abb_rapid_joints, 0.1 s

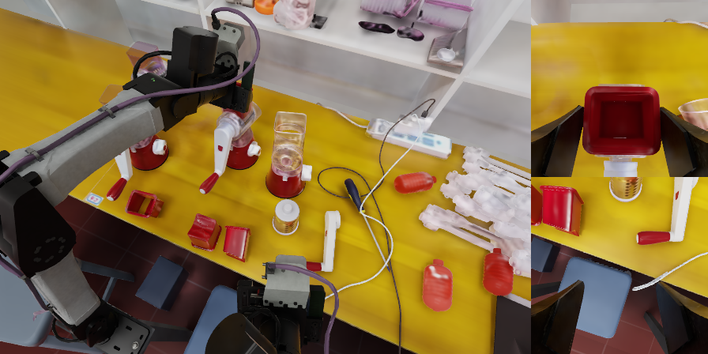R joints 73 78 58 -31 41 38, 188 -21 159, 76 26 -59, 33 -94 2, 77. L joints -9 109 99 -18 -7 -3, 551 242 233, 88 -2 -47, -2 -100 0, 75. Camera 113 -26 701, 46 20 -86, 40 -92 0
T_ROB_R: MoveAbsJ [73.0,78.3,58.3,-31.3,40.8,37.8], vmax, fine, tool0;
T_ROB_R: g_MoveTo 76.9;
T_ROB_L: MoveAbsJ [-8.8,109.3,98.7,-18.1,-6.7,-3.4], vmax, fine, tool0;
T_ROB_L: g_MoveTo 75.3;

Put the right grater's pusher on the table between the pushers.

T_ROB_R: MoveAbsJ [72.5,76.4,57.9,-31.4,40.4,36.6], vmax, fine, tool0;
T_ROB_R: g_MoveTo 77.6;
T_ROB_L: MoveAbsJ [-8.8,109.5,99.0,-18.2,-6.6,-3.4], vmax, fine, tool0;
T_ROB_L: g_MoveTo 68.1;
